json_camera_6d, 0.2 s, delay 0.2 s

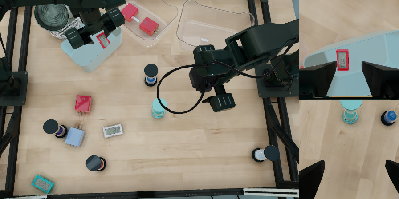R 151 -36 777, -34 34 88, -27 -93 25, 79. L -170 -208 900, 0 27 96, -86 50 -14, 46. Camera 909, 1 -27 -96
{"right": {"position": [0.151, -0.036, 0.777], "rotation": [-0.904, 0.148, -0.401, -0.265, -0.930, 0.254], "gripper": 0.079}, "left": {"position": [-0.170, -0.208, 0.900], "rotation": [0.518, 0.825, -0.226, -0.856, 0.498, -0.141], "gripper": 0.046}}

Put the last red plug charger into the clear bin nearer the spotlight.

{"right": {"position": [0.151, -0.036, 0.777], "rotation": [-0.904, 0.148, -0.402, -0.266, -0.930, 0.254], "gripper": 0.079}, "left": {"position": [-0.173, -0.200, 0.873], "rotation": [0.518, 0.824, -0.227, -0.855, 0.498, -0.144], "gripper": 0.046}}
